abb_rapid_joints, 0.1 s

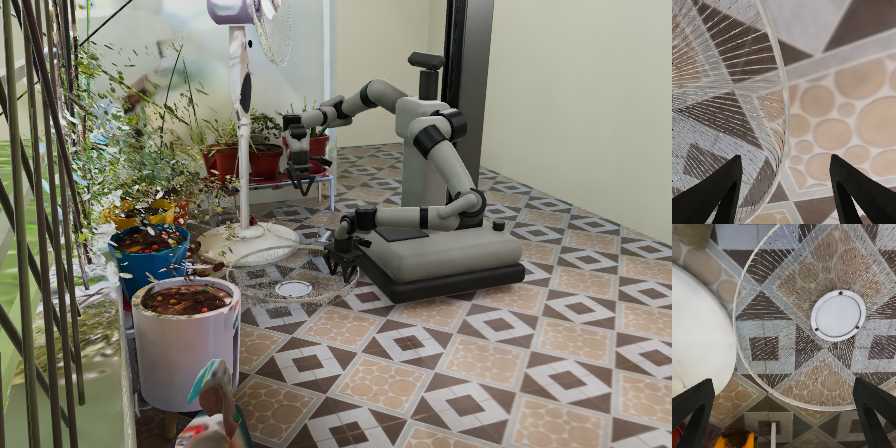R joints -30 65 -29 -125 -23 -53 -91, 358 -178 311, 0 2 -100, 2 100 2, 89. L joints 7 54 -15 -128 -54 -35 -80, 344 153 129, 5 -9 -99, -40 91 -11, 55. Camera 948 1680 896, -34 -88 -34, -93 36 0
T_ROB_R: MoveAbsJ [-30.4,65.1,-28.8,-125.1,-23.3,-53.0,-90.5], vmax, fine, tool0;
T_ROB_R: g_MoveTo 89.3;
T_ROB_L: MoveAbsJ [7.0,54.1,-14.7,-128.0,-54.3,-35.4,-79.8], vmax, fine, tool0;
T_ROB_L: g_MoveTo 55.4;

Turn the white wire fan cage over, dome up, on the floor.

T_ROB_R: g_MoveTo 88.9;
T_ROB_L: MoveAbsJ [6.6,52.4,-15.7,-125.9,-56.2,-36.0,-78.9], vmax, fine, tool0;
T_ROB_L: g_MoveTo 54.8;
